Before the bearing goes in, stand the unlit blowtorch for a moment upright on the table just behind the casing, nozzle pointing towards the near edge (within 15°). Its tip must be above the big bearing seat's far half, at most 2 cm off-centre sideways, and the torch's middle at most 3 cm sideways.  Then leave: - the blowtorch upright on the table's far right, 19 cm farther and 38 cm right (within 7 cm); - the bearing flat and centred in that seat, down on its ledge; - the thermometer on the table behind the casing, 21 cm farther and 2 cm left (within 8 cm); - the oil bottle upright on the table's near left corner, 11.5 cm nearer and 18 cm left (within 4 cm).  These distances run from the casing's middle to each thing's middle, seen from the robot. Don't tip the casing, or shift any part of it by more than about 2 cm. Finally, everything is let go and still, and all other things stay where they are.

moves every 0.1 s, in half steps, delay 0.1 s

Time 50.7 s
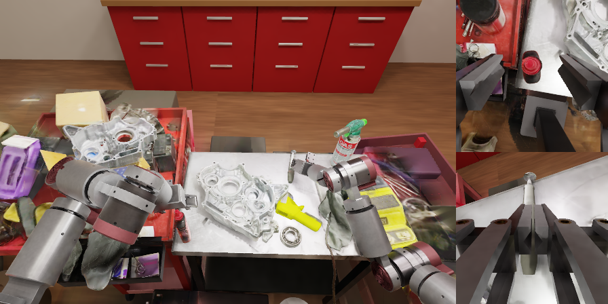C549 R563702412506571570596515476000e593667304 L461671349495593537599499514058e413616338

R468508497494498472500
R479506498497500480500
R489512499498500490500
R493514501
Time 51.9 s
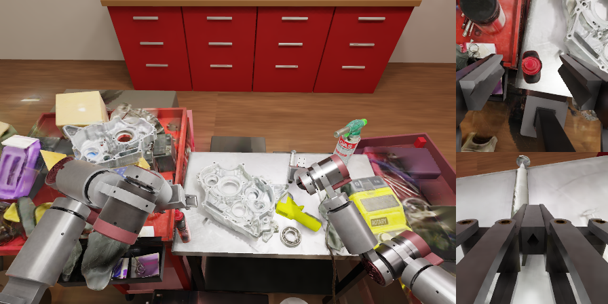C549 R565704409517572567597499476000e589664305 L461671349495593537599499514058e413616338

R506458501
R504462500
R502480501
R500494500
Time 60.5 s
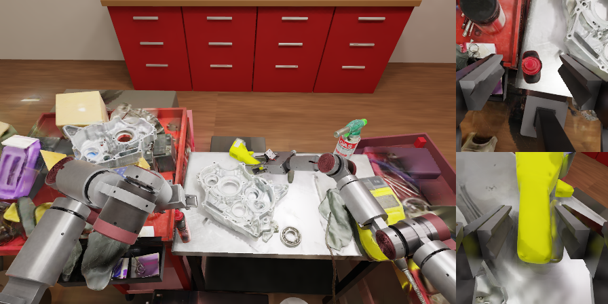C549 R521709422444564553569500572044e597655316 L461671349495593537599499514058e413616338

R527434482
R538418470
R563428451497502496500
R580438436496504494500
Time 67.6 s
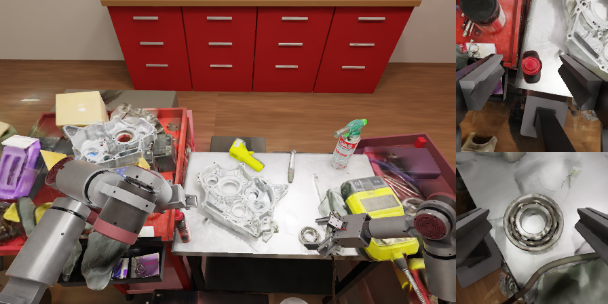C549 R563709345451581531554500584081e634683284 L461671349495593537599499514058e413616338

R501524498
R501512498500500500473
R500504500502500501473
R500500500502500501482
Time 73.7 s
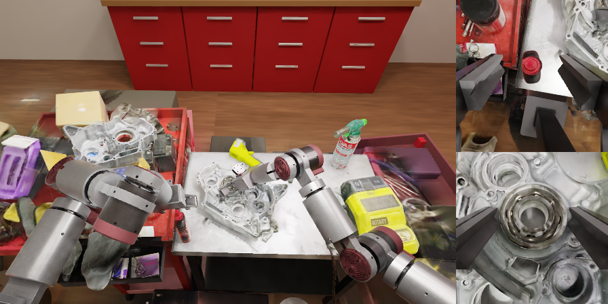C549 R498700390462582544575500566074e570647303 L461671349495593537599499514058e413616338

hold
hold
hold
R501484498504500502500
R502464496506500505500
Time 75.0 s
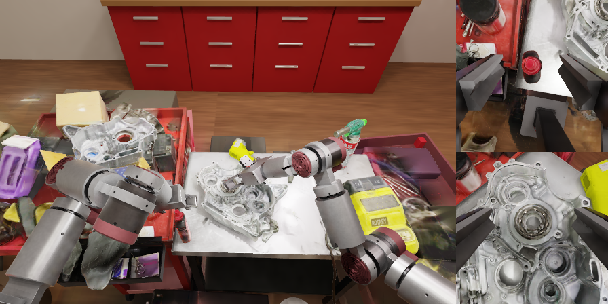C549 R502680385458577548575500566078e572651303 L461671349495593537599499514058e413616338

R504498505
hold
hold
hold
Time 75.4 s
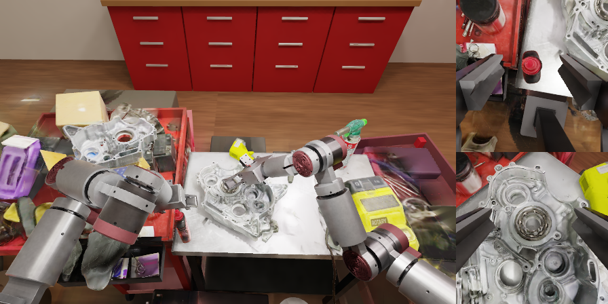C549 R502680386458577549575499566078e573651304 L461671349495593537599499514058e413616338

hold
hold
hold
hold
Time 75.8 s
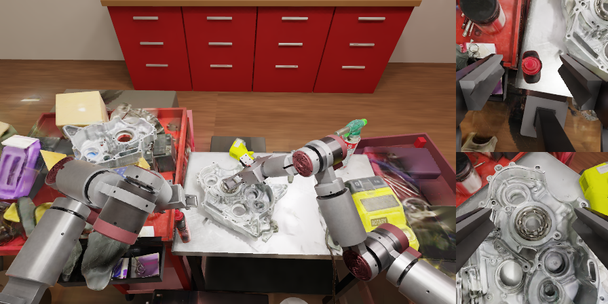C549 R502680386458577549575499566078e573651304 L461671349495593537599499514058e413616338

hold
hold
hold
hold
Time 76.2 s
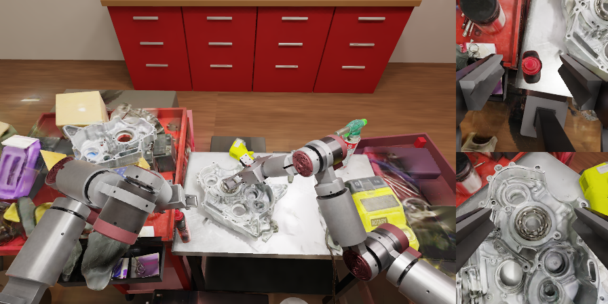C549 R502680386458577549575499566078e573651304 L461671349495593537599499514058e413616338

hold
hold
hold
hold
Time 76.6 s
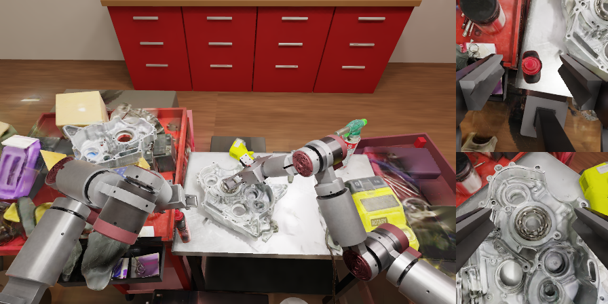C549 R502680386458577549575499566078e573651304 L461671349495593537599499514058e413616338

done
